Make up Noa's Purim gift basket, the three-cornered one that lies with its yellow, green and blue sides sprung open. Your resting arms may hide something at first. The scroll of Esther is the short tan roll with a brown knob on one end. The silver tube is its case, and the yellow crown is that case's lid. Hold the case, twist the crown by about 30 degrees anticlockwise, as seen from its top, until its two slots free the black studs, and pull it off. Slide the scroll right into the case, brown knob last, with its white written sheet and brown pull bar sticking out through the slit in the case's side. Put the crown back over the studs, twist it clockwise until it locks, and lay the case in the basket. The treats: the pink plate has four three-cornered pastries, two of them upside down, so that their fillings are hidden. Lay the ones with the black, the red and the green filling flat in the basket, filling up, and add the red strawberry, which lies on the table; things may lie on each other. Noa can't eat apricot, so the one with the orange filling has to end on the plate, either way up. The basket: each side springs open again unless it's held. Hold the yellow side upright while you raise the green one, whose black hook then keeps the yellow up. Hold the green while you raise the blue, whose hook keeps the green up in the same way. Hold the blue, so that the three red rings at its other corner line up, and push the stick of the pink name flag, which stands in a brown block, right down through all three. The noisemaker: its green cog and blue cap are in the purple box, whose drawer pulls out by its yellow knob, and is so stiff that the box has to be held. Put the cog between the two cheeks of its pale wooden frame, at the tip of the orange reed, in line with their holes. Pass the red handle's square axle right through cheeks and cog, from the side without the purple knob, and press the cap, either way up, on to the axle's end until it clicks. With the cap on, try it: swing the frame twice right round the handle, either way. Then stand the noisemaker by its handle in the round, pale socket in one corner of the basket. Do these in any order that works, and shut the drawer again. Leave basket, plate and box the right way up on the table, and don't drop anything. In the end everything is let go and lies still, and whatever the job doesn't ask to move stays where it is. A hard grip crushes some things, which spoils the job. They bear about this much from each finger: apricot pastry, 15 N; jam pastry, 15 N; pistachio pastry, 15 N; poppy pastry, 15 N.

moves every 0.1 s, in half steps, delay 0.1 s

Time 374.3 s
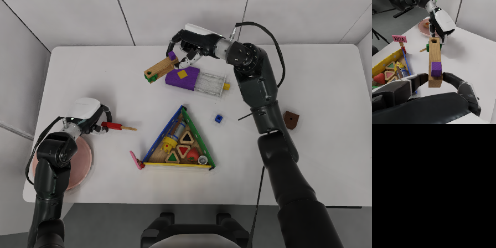C572 R488661344433561457444496583021e553658281 L431705314523597488525506597014e404684231

R530464472504482501490 L549472521493504464490e502490531
R526470475504484499490 L548472522495504464490e500488529
R519474477504486501490 L544476522493504466490
R515476477502486500490e536482505 L543478521493504466490
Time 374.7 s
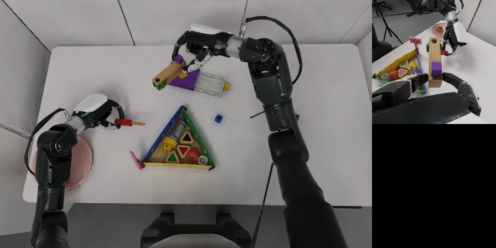C572 R493656338438561450434494575021e559657282 L442702316546586479531507595014e406683236

R509486486500492500490e536482505 L547476520493504464490
R508498500 L549476519493504464490e511494527
L549476519491504463490e509492526
L547480520491504465490
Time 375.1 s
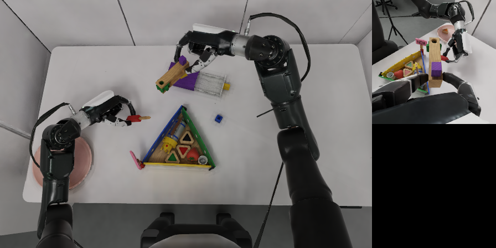C572 R495653336441561448430494572021e563654283 L452699317565569470536506593014e409683240

Re518490502 L547480520493504466490
Re522488503 L553478519493506464490
R504504503 L551478519491504463490e523496527
L551478521491504463490e521496527
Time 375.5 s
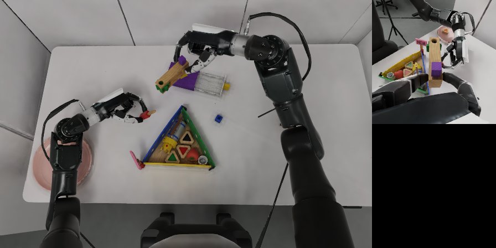C572 R495653336441561448430494571021e565653283 L462697319579548461542504591014e414684245

L547484518492504468490
L547484518491504467490
Re520490502 L546482516492504468490
Re522488503 L544482515494504470490
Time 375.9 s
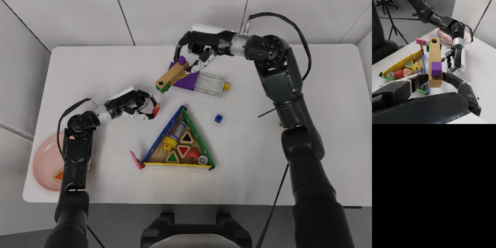C572 R494653336441561447430493571021e566653283 L471695321586525455546501589014e419684249

R505504503 L536478516495502474490e519492525
L530476514494502478490e512490521
L522480513497502487490
L518478512497500487490
